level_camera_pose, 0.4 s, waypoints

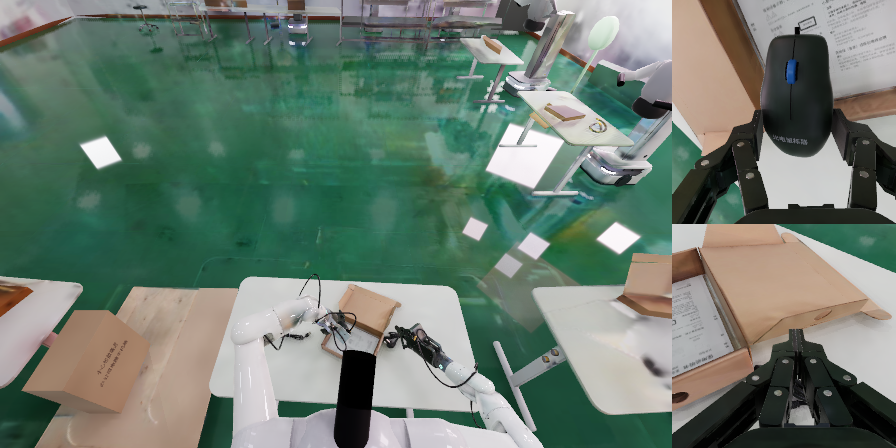R 292 1286 546, -49 49 72, 82 -1 57, 0. L 20 1280 558, 27 93 25, -70 37 -61, 56. Camera 1406, 1 73 68, 100 -1 0
R573822387451549572582499557000 L505820389527593525430537439056

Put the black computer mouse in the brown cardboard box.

R574822386451546574583499555000 L509821388528593524428537442015
